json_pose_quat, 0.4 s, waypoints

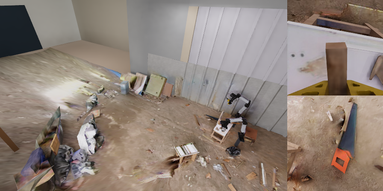R 275 -314 305, 46 -1 -89, -2 -100 0, 94. L 327 297 80, 1 0 -100, 98 -18 1, 15. Camera 1019 2453 2089, 32 -75 -58, -92 -39 0
{"right": {"position": [0.275, -0.314, 0.305], "rotation": [0.003, 0.971, -0.008, 0.237], "gripper": 0.094}, "left": {"position": [0.327, 0.297, 0.080], "rotation": [0.003, 0.767, 0.641, 0.006], "gripper": 0.015}}

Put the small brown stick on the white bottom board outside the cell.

{"right": {"position": [0.274, -0.314, 0.305]}, "left": {"position": [0.342, 0.251, 0.058], "rotation": [0.001, 0.824, 0.567, 0.003], "gripper": 0.000}}
